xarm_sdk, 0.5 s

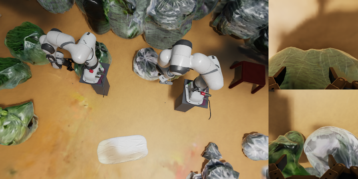R 130 -201 386, 34 3 -94, -9 100 0, 88. L 139 837 129, 15 -55 -82, 97 24 2, 88. Camera -595 -11 1901, 32 5 -95, 20 -98 2
right.set_servo_cartesian([130.4, -200.9, 385.5, -179.9, 20.0, -175.0])
right.set_gripper_position(848)
left.set_servo_cartesian([139.3, 836.6, 129.4, 178.9, 34.7, 103.5])
left.set_gripper_position(848)

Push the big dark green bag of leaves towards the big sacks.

right.set_servo_cartesian([130.2, -200.9, 385.6, -179.9, 19.9, -174.9])
right.set_gripper_position(850)
left.set_servo_cartesian([148.0, 834.1, 125.6, 180.2, 35.3, 100.8])
